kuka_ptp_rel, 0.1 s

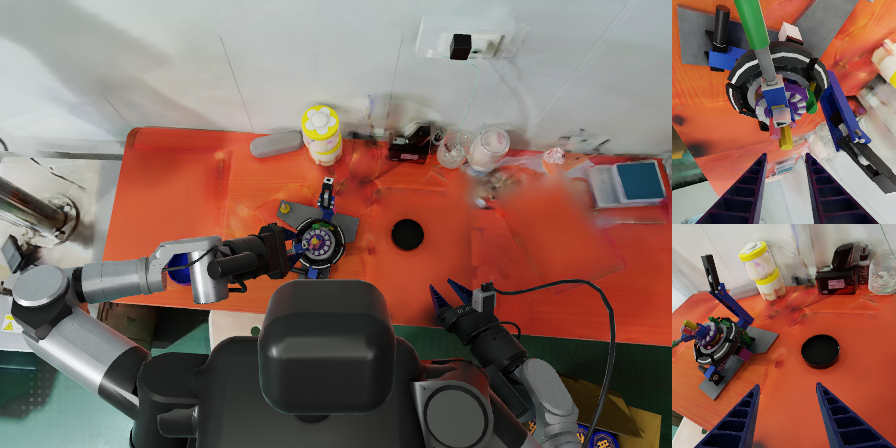R joints 66 -54 -16 -139 28 -17 -4, 226 -279 214, 82 42 -39, 32 -90 -29, 50. L joints -56 74 -65 -138 48 44 -95, 328 48 203, 36 -51 -78, 93 17 32, 35. Camera 41 -34 1244, 31 0 -95, -1 -100 0

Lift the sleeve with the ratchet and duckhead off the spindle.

R: GRIP(50.4)
L: PTP_REL {A1 1.68, A2 -0.63, A3 1.38, A4 -0.87, A5 -1.85, A6 1.22, A7 -4.83}
L: GRIP(36.0)
